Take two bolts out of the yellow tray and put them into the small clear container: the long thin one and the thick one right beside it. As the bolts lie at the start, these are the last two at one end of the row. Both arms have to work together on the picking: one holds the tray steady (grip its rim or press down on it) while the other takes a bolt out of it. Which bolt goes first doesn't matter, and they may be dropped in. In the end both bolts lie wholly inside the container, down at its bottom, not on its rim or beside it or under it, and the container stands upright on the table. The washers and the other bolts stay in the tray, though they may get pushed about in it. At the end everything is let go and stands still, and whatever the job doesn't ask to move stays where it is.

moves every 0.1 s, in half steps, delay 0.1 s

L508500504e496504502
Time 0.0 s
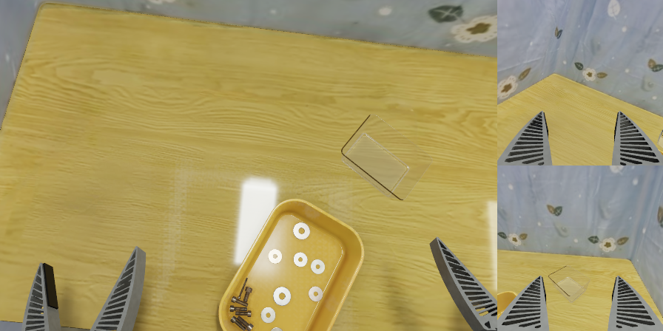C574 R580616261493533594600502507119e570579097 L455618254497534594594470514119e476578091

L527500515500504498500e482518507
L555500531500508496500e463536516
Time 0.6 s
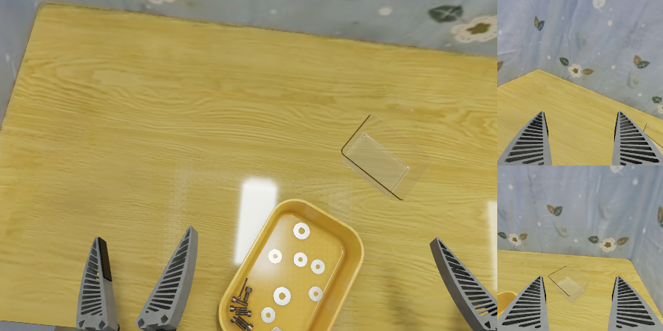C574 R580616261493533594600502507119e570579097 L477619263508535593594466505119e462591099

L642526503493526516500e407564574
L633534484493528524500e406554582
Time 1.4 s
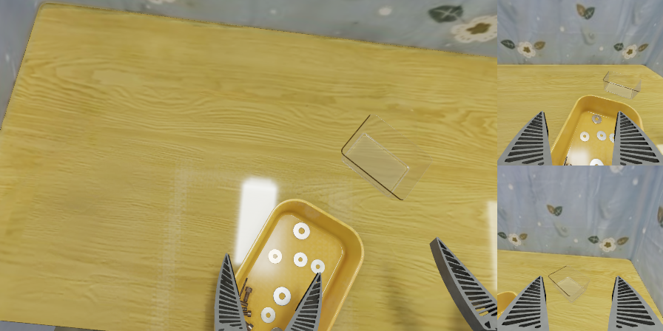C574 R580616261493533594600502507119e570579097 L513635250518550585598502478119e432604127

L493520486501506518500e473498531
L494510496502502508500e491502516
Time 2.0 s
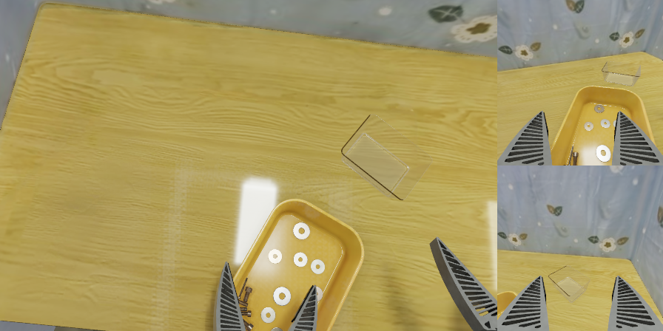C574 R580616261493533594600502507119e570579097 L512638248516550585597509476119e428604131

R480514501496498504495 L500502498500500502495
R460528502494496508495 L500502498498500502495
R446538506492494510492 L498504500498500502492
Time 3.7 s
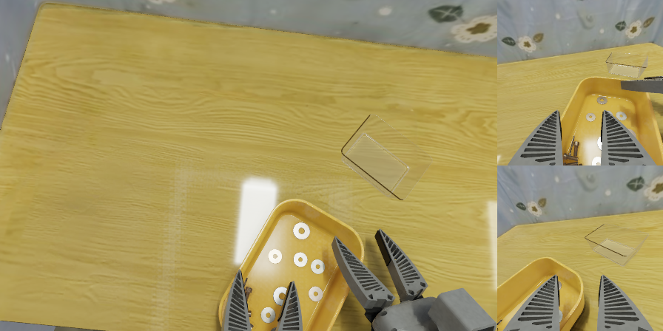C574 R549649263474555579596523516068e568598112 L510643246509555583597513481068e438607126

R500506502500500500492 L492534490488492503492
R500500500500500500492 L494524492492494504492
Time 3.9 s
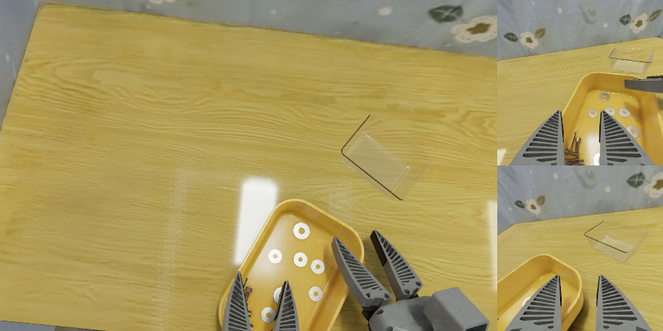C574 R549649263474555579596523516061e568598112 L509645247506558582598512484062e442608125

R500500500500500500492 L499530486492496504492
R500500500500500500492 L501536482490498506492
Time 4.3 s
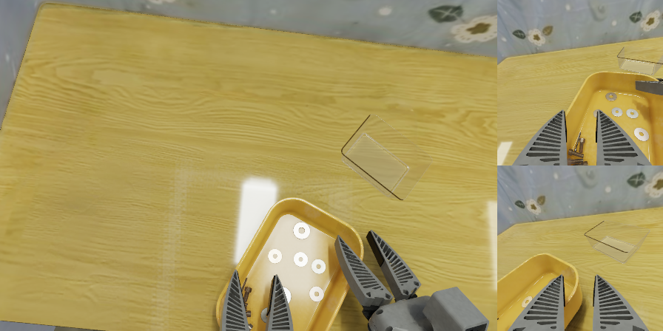C574 R549649263473555579596523516049e568598112 L507645247500558581598514489050e447609124

R502500500500500500492 L507546476488502503492
R502500500500500500492 L507550472484502503492e529498485
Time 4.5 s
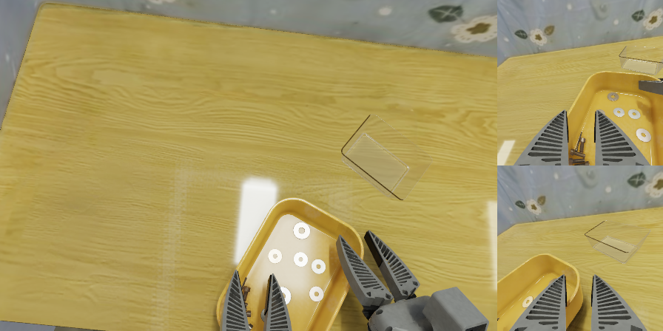C574 R549649263473555579596523516042e568598112 L506644248500558582598514490044e449610124

R500500500500500500492 L500500500500500500492
R500500500500500500492 L500500500500500500492
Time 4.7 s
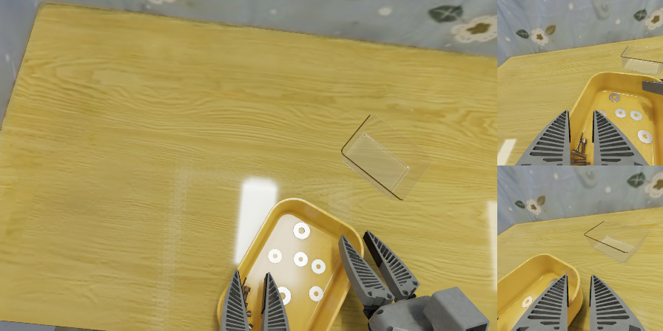C574 R549649263473555579596523516037e568598112 L506644248499558581599514491039e450610123

R500500500500500500492 L504500496498502502492
R500500500500500500492 L504496496498502502492
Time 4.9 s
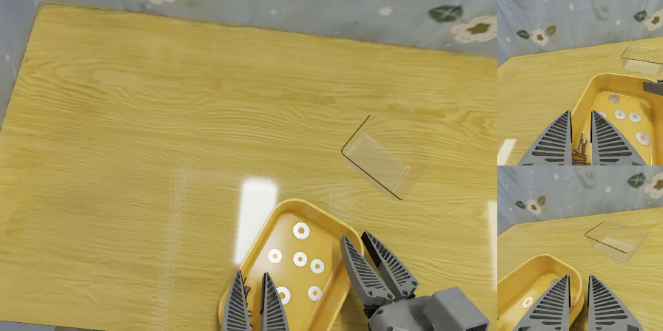C574 R549649263473555579596523517030e568598112 L506644248499558581598515491032e450610123

R500500500500500500492 L504496496498500500492e504504504
R500500500500500500492 L500498500500500500492
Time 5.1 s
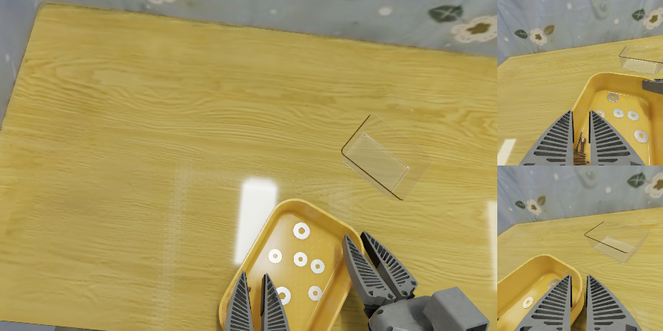C574 R549649263473555579596523517022e568598112 L506644247499559581598515490024e450610124

R500500500500500500492 L502500500500500500495
R500500500500500500492
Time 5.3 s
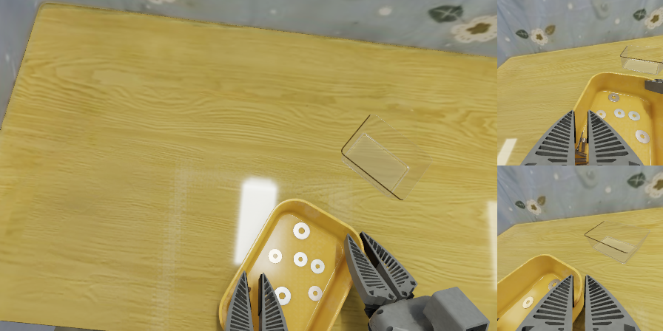C574 R549649263473555579596523517017e568598112 L506644247499559581598515490020e450610124

R500500500500500500493
R500500500500500500495
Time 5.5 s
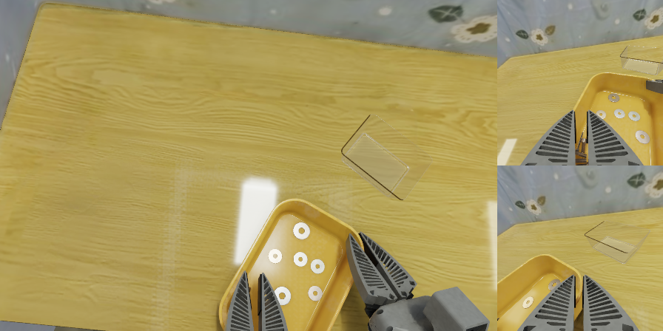C574 R549649263473555579596523517009e568598112 L506644248499559581598515490019e450610124

R500500500500500500495
R500500500500500500495
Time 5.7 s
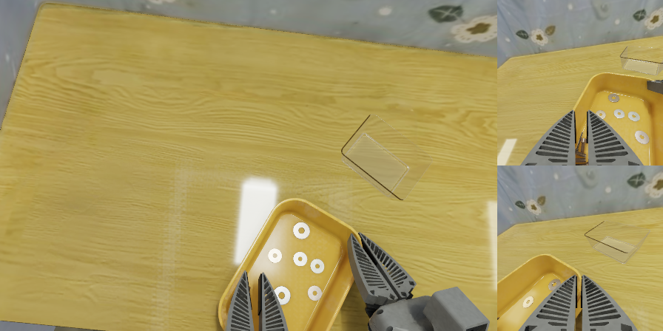C574 R549649263473555579596523517007e568598112 L506644248499559581598515490019e450610124

R500500500500500500495
R500500500500500500495
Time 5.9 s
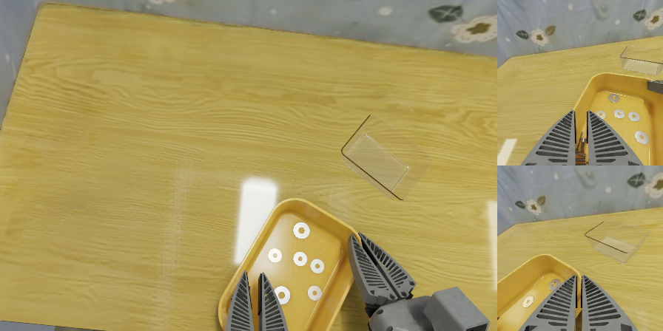C574 R549649263473555579596523517007e568598112 L506644248499559581598515491019e450610124

R500500500500500500506 L506516490498504500500
L513528485496508500500
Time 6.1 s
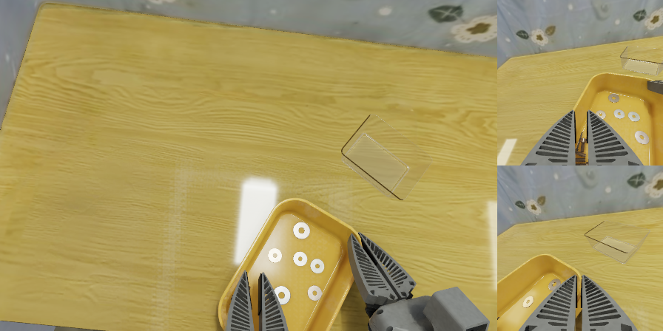C574 R549649263473555579596523517007e568598112 L507644247500559581598515490019e450610124

L511532484494508500500
L506520490
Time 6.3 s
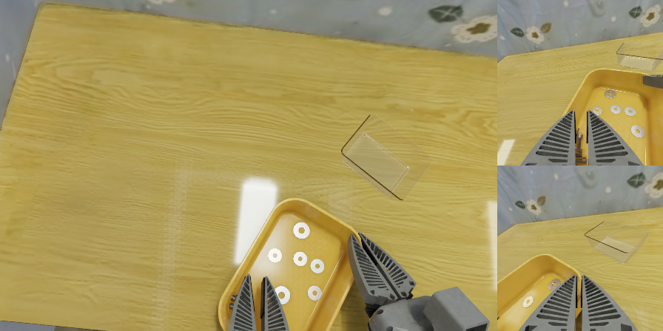C574 R549649263473555579596523516007e568598112 L508647246501560580598515487019e448610124

L500518492496500500500
L496520492496498502500e519498487
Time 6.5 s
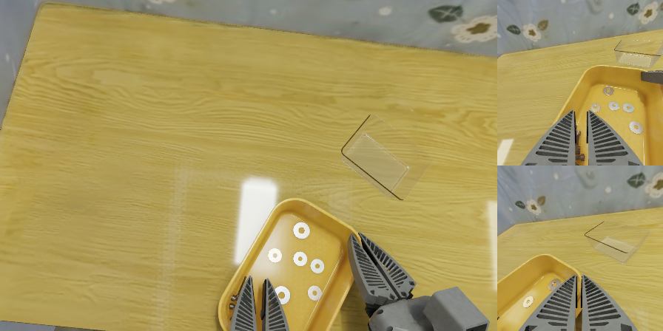C574 R549649263473555579596523516007e568598112 L509649245502561579598515486019e448609123

L494520494496496502500e523498487
L496516496496496502500
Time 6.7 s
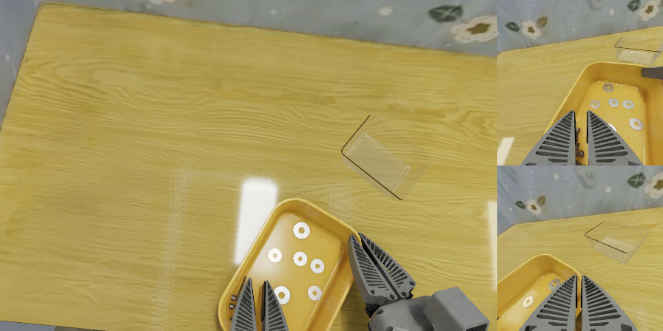C574 R549649263473555579596523516007e568598112 L508650245501562578598515486019e449609123

L496512498496496502500
L494512498
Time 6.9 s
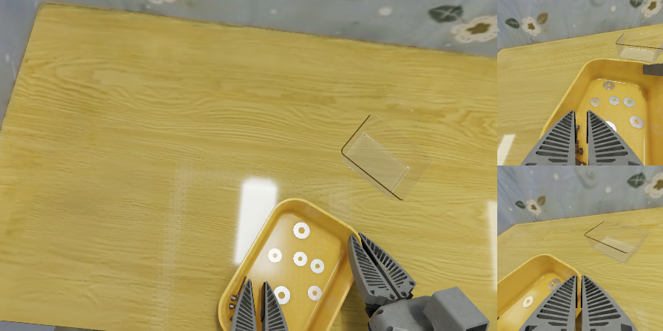C574 R549649263473555579596523516007e568598112 L508652244500564577598515488019e451609122

L492512498496498502500
L492510498
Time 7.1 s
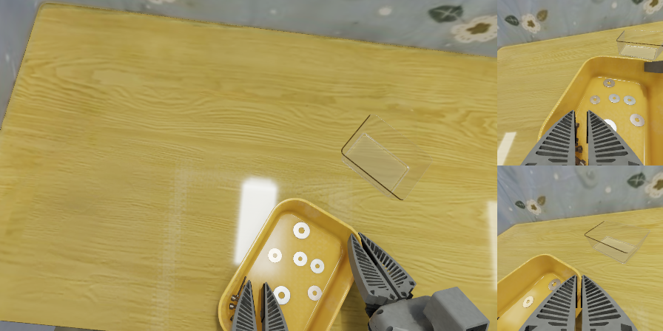C574 R549649263473555579596523516007e568598112 L508653244499564576598515488019e452610122

L494506500
Le510500496
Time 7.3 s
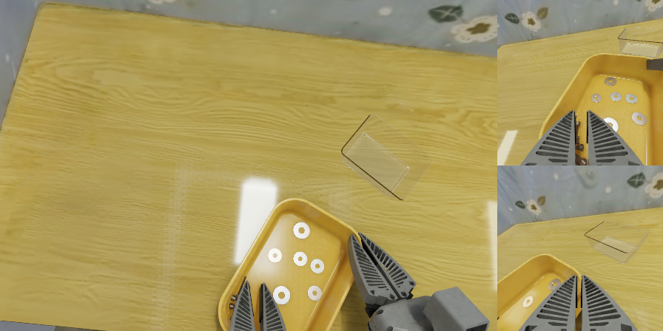C574 R549649263473555579596523516007e568598112 L508654244499565576598515488019e453610122

Le510500496
L496502500
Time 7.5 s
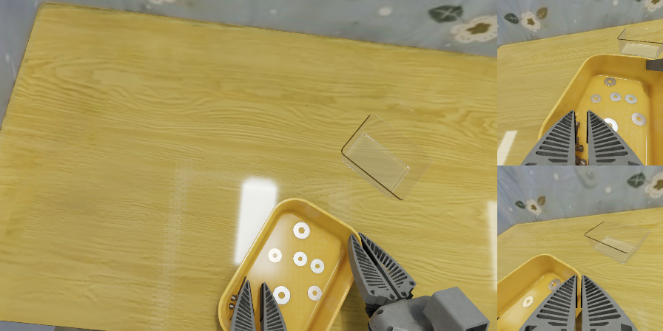C574 R549649263473555579596523516007e568598112 L508654244499565576598515488019e453609122

L496502500
hold
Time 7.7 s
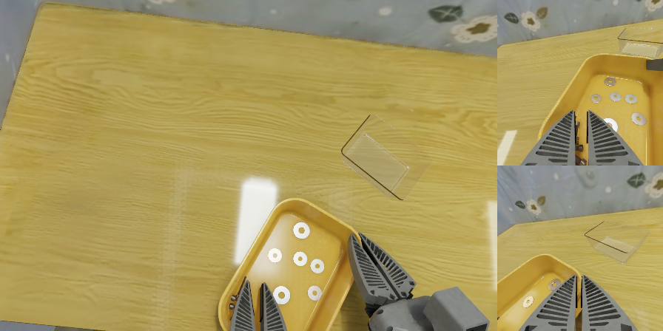C574 R549649263473555579596523516007e568598112 L508654244499565576598515488019e454609121

hold
hold
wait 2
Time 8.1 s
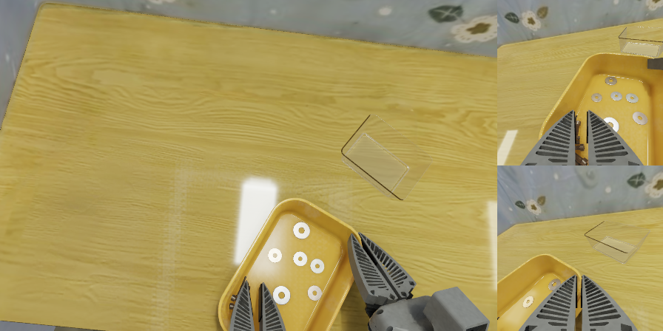C574 R549649263473555579596523516007e568598112 L507654244499565576598515488019e454609121

hold
L494500502500498502500
L486502505500496502500
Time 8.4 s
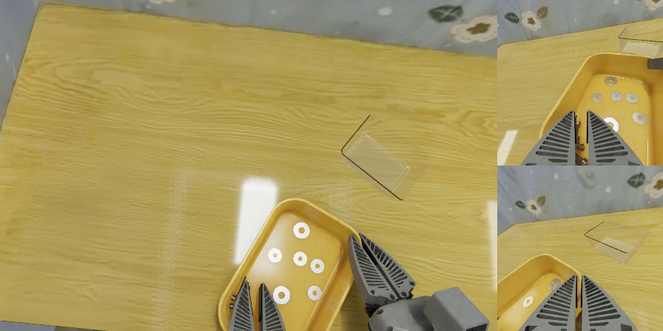C574 R549649263473555579596523516007e568598112 L507654244498565576598516489019e454609121

L488508503496496502500
L494516502494498502500
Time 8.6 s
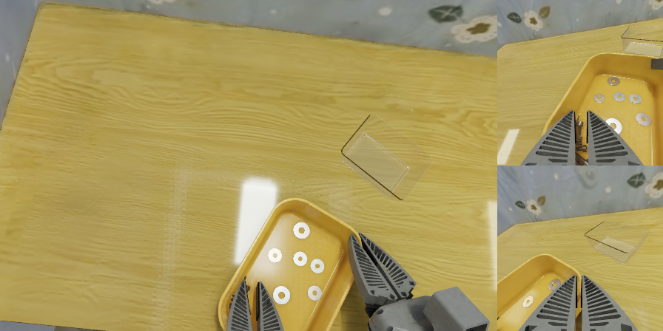C574 R549649263473555579596523516007e568598112 L506654244497565576598516490019e455610121

L498516502494500500500
L502516500494500500500
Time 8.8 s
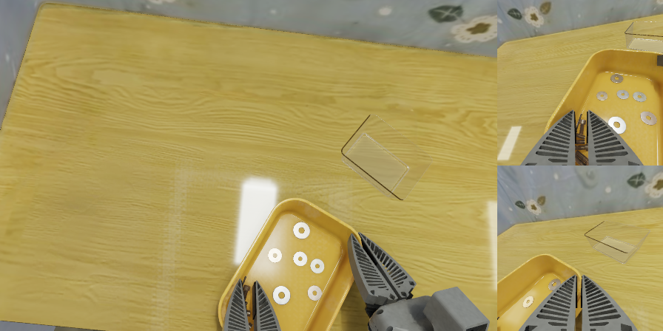C574 R549649263473555579596523516007e568598112 L505656244496567574598517490019e456610122

L502512500
L500510500496500500500
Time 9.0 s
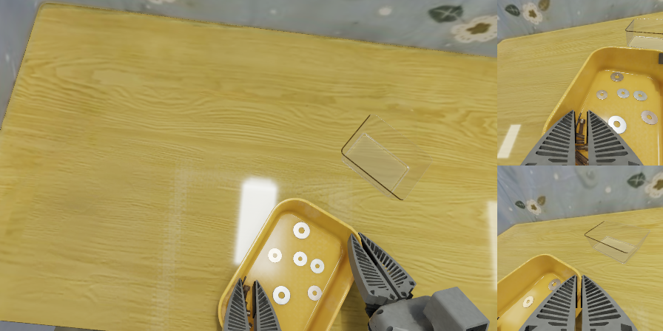C574 R549649263473555579596523516007e568598112 L505657244496568573598516490019e457611122

L498510500
L498510500496500502500
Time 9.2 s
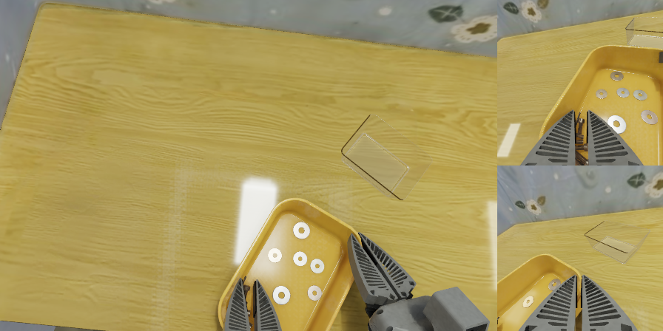C574 R549649263473555579596523517007e568598112 L505658245497569573598516490019e458611123

L498506498498500502495
L498504498498500502495
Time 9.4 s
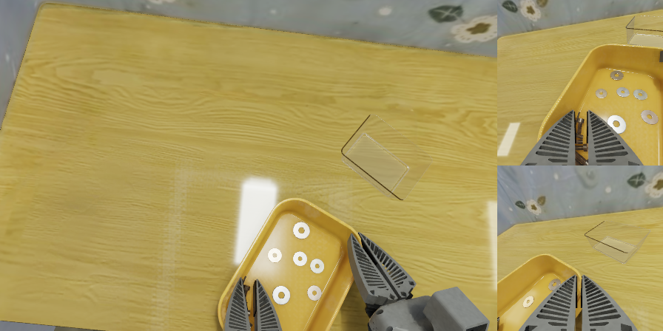C574 R549649263473555579596523517007e568598112 L505658245496569572598516490018e458611123

L498502498498500500493
L500502498500500500494
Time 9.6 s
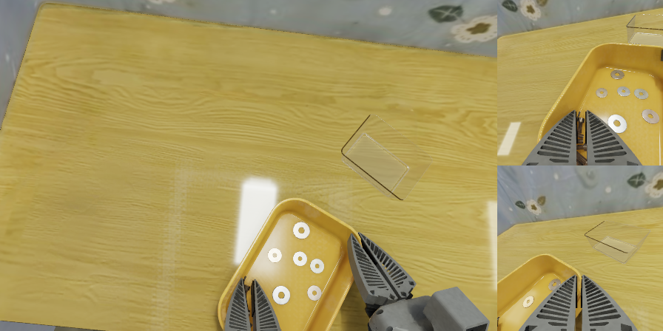C574 R549649263473555579596523517007e568598112 L505659245496570572598516490013e458611123

L498502498500500502495
L500502498500500500495
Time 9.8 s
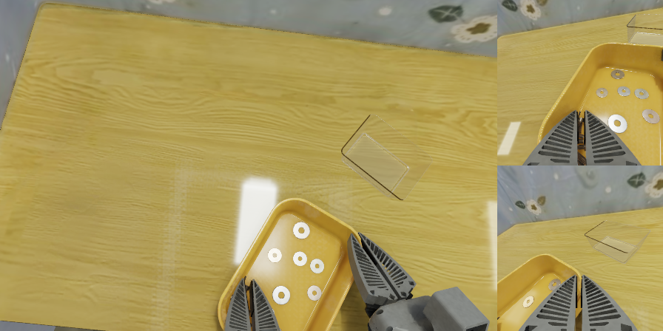C574 R549649263473555579596523517007e568598112 L505659245496569572598516490010e458611123

L500502498500500500495
L500500500500500500495
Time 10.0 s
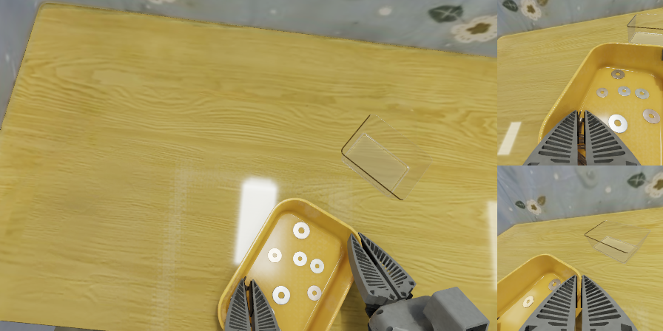C574 R549649263473555579596523517007e568598112 L505659245496569572598516490010e458611123

L502492498502500500506
L504484498506502500500
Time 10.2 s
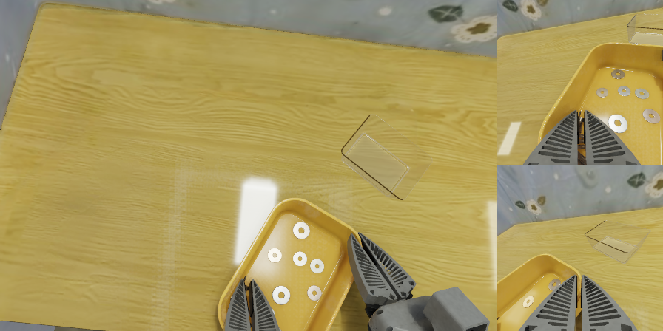C574 R549649263473555579596523517007e568598112 L505659244496569572598516490010e458611123

L508466500512504497500
L510450504516506495500
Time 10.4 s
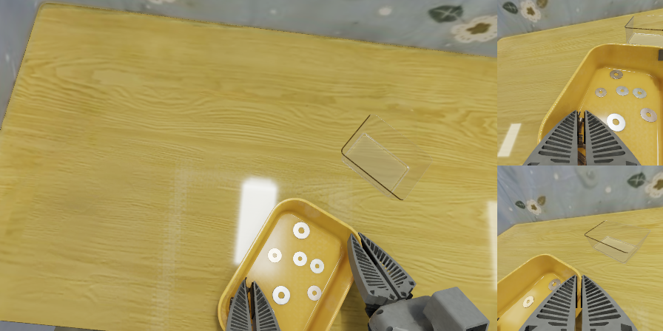C574 R549649263473555579596523517007e568598112 L506656244497567574598516489010e455610122

L518438509520512493500
L524432511522518491500
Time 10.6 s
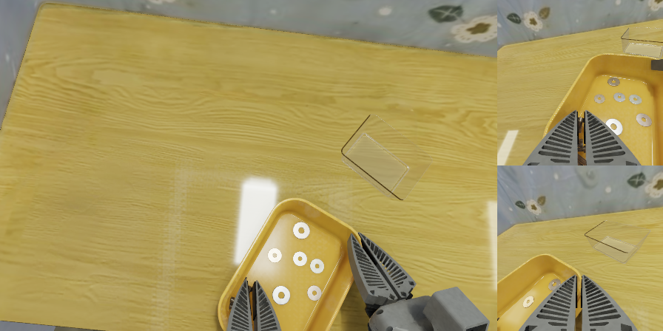C574 R549649263473555579596523517007e568598112 L507651245501562578598515487010e450608121

L525428513523520489500
L525426513521520487500
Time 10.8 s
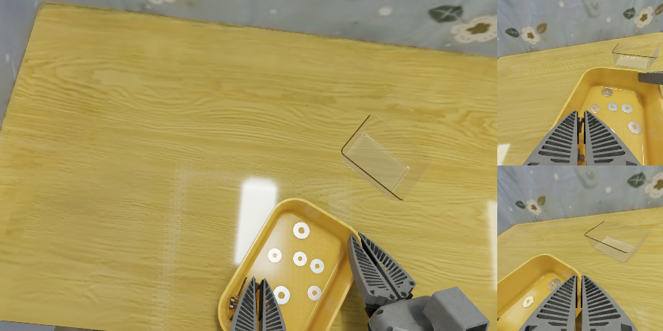C574 R549649263473555579596523517007e568598112 L509644246508556583597513481010e442606121

L518454507512514491500
L508482500504506496500
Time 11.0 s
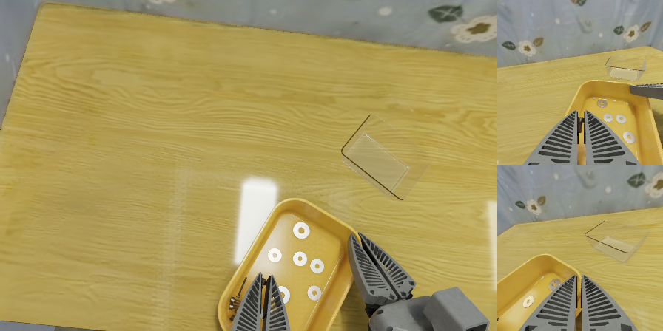C574 R549649263473555579596523517007e568598112 L511640247514552584597511478010e438604121

L504496498e502498494
L504494500
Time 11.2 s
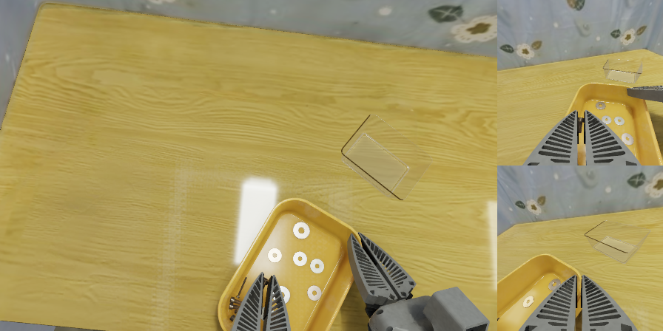C574 R549649263473555579596523517007e568598112 L512639247516551584597510476010e436603121

L500494502
L500494502
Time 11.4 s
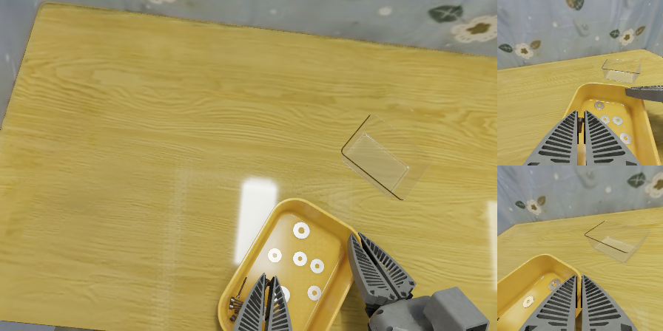C574 R549649263473555579596523517007e568598112 L512638247516551584597510476010e436603120

hold
hold
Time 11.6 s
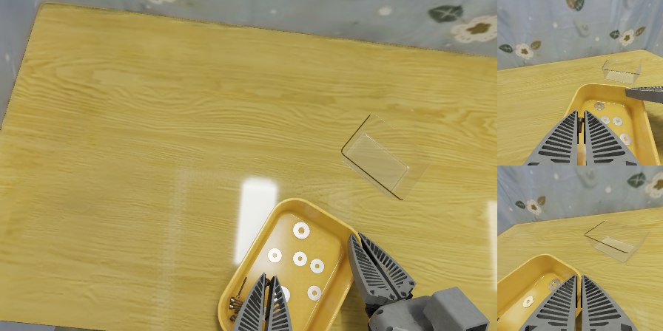C574 R549649263473555579596523517007e568598112 L511638247516551585597510476010e437603121

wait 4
L523500521500506498500
L544500542500510498500
L538500540500508498500
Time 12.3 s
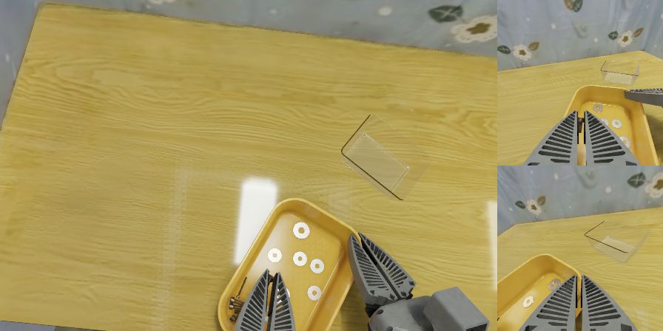C574 R549649263473555579596523517007e568598112 L515638251519551584596509473010e439606124

L540498542500510496500
L550500546500512496500
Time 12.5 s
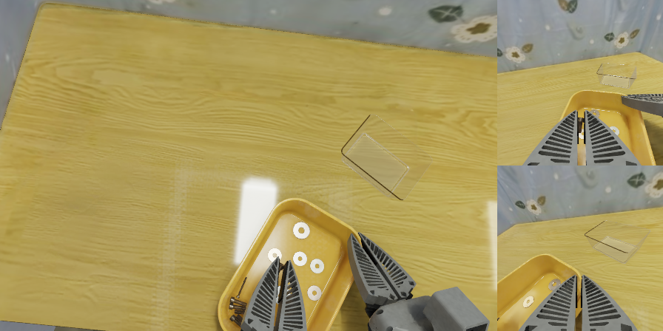C574 R549649263473555579596523517007e568598112 L519638254522551583595508470010e441610129

L553500557502512496500
L536498540500508498500
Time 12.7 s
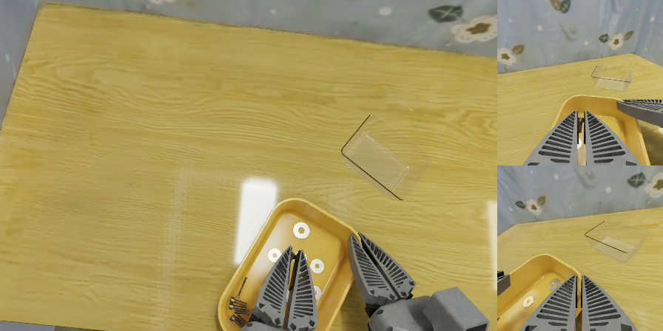C574 R549649263473555579596523517007e568598112 L524638259526550583594507466010e444613134

L536498538500510498500
L548500546500512496500
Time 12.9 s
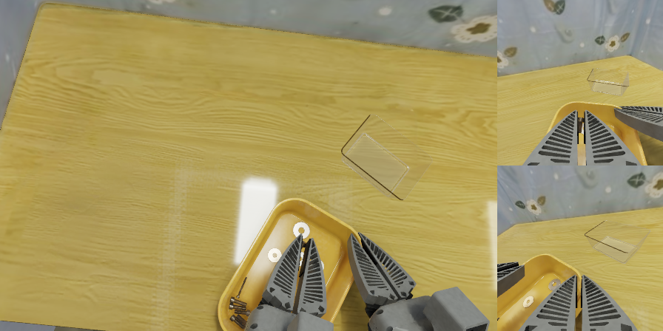C574 R549649263473555579596523517007e568598112 L527638261528550582593506464010e445615138

L553500557500514496500
L534498540500508498500
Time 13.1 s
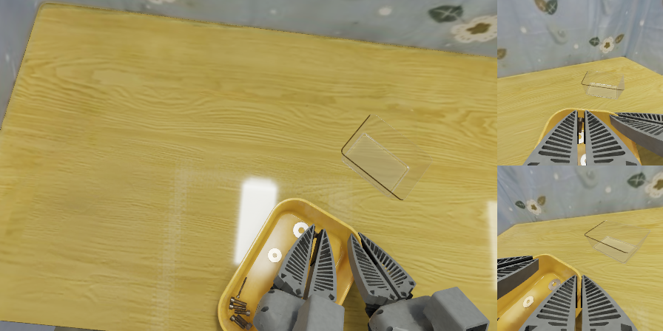C574 R549649263473555579596523517007e568598112 L532638266533550580591505460010e447617144

L534496540502508498500
L548500546500512496500
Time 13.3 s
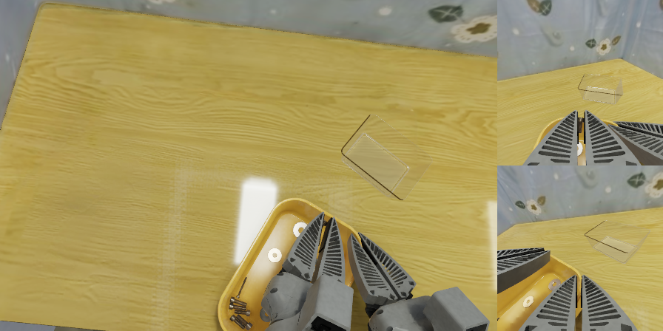C574 R549649263473555579596523517007e568598112 L535638269535549580590505457010e449619149

L556500555500514496500
L534498540500508498500
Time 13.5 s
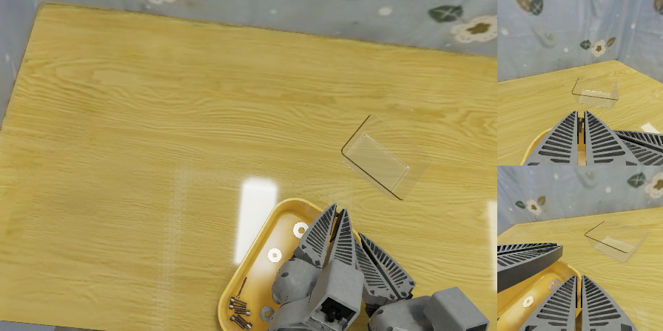C574 R549649263473555579596523517007e568598112 L542638275541549577588503452010e450620156

L534498540500508498500
L546502546500512498500
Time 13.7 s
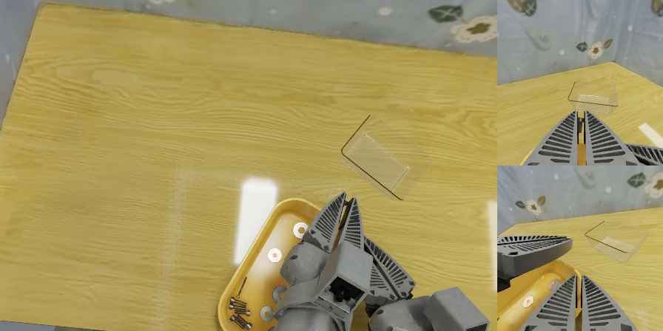C574 R549649263473555579596523517007e568598112 L545638278543549576586502450010e452620162

L553500557500512498500
L534496542500508498500
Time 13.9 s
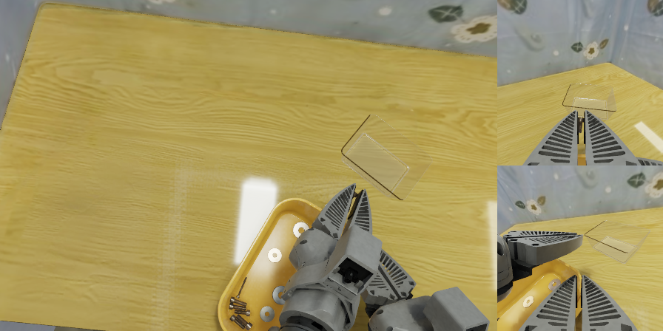C574 R549649263473555579596523517007e568598112 L550639283546549574584502446010e453620167

L536500540498508500500
L544510546496510502500
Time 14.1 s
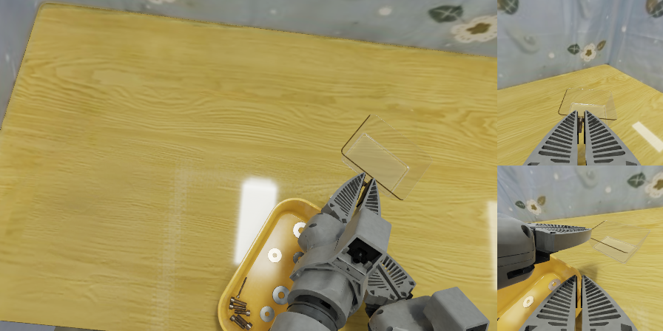C574 R549649263473555579596523517007e568598112 L553639286548549573583501444010e455620173

L548508548496510502500
L538504536496508502500
